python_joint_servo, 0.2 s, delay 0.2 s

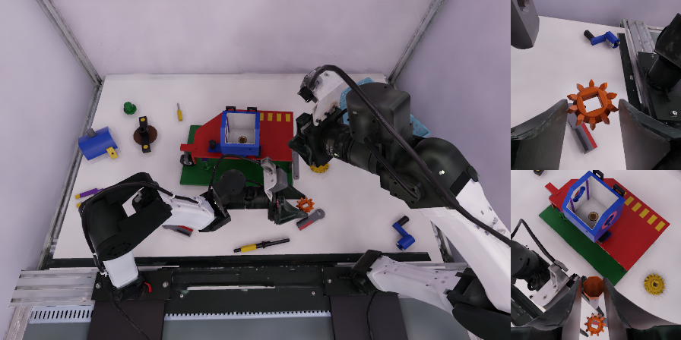R joints 42 64 87 -51 1 -1, 226 -104 366, 66 58 -47, 67 -74 1, 20. L joints -57 109 43 65 33 -10, 174 -142 145, 0 -100 0, -99 0 17, 47. Camera -89 -10 837, 47 -2 -88, -2 -100 1
right.servo_j([0.736, 1.123, 1.514, -0.891, 0.011, -0.011])
right.gripper.move(0.020)
left.servo_j([-0.990, 1.894, 0.742, 1.137, 0.577, -0.175])
left.gripper.move(0.047)

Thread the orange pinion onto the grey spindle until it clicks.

right.servo_j([0.912, 1.191, 1.597, -1.048, 0.036, -0.017])
right.gripper.move(0.000)
left.servo_j([-0.962, 1.791, 0.625, 1.293, 0.765, -0.239])
left.gripper.move(0.001)
